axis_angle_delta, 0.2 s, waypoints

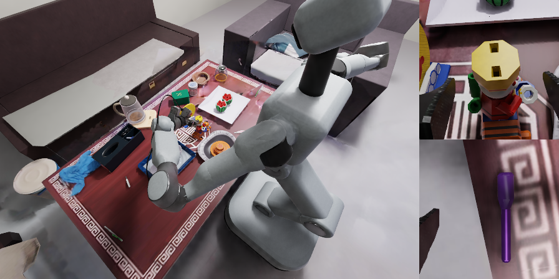R 142 -555 67, 5 31 -95, 99 -16 0, 91. L 485 50 197, 12 -76 -64, -99 -14 -2, 59. Camera -49 535 1035, 36 -43 -83, -76 -65 0

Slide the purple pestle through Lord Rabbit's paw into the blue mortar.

right position: 0.2 0.2 -0.3; rotation: 0.61 -0.61 0.51 0.3; gripper: 8.8
left position: 0.0 0.0 0.0; gripper: 6.0
